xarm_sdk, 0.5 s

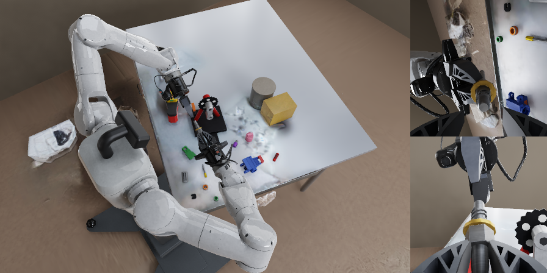R 324 27 219, 14 99 1, 99 -14 4, 14. L 333 114 266, -10 -86 -50, 29 45 -84, 42. Camera -6 -449 1199, 30 41 -86, 81 -59 0
right.set_servo_cartesian([323.6, 27.0, 219.0, 74.1, -87.8, -171.9])
right.set_gripper_position(133)
left.set_servo_cartesian([332.8, 113.7, 266.5, -120.4, 11.8, 166.6])
left.set_gripper_position(399)

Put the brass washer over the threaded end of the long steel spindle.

right.set_servo_cartesian([342.2, 32.9, 197.3, 160.1, -84.3, -260.7])
right.set_gripper_position(0)
left.set_servo_cartesian([332.9, 114.0, 266.4, -120.4, 11.7, 166.6])
left.set_gripper_position(407)
